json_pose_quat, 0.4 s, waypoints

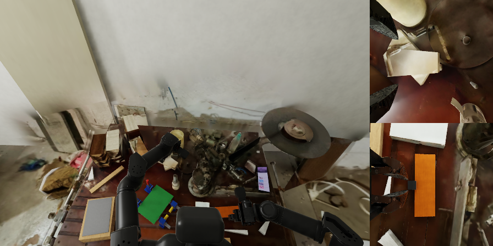R 261 -236 70, 20 3 -98, 13 -99 0, 25. L 629 206 70, 12 22 -97, -89 45 -1, 94. Camera -92 34 1226, 68 4 -74, 7 -100 1
{"right": {"position": [0.261, -0.236, 0.070], "rotation": [0.008, -0.993, -0.067, -0.100], "gripper": 0.025}, "left": {"position": [0.629, 0.206, 0.070], "rotation": [0.111, -0.519, 0.845, 0.065], "gripper": 0.094}}

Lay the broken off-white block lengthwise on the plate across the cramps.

{"left": {"position": [0.632, 0.213, 0.028], "gripper": 0.095}}
